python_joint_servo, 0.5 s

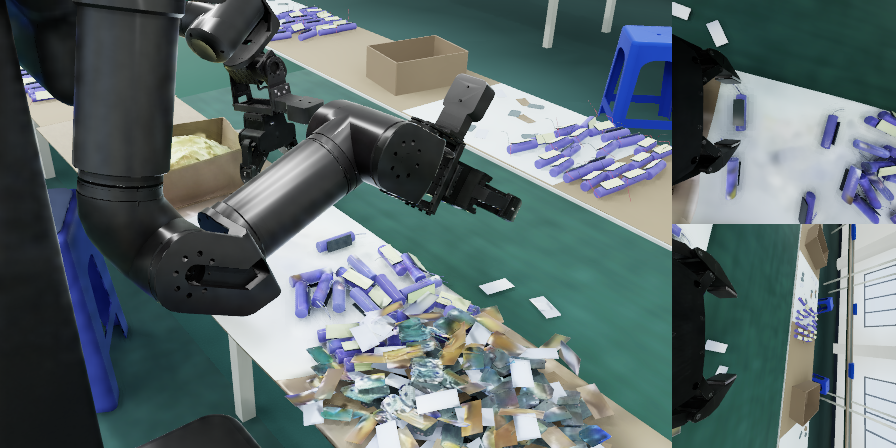R joints 15 -9 1 -124 -6 53 6, 465 -220 135, 80 14 -58, 17 -99 -1, 107. L joints -37 46 -75 -114 17 71 -31, 338 152 34, 4 -17 -98, -97 -23 0, 86. Camera -246 -875 655, 49 71 -51, 82 -57 0
right.servo_j([0.270, -0.153, 0.021, -2.163, -0.098, 0.926, 0.100])
right.gripper.move(0.107)
left.servo_j([-0.651, 0.796, -1.308, -1.996, 0.304, 1.234, -0.538])
left.gripper.move(0.086)

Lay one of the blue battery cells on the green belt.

left.servo_j([-0.641, 0.769, -1.334, -1.933, 0.283, 1.190, -0.534])
left.gripper.move(0.085)
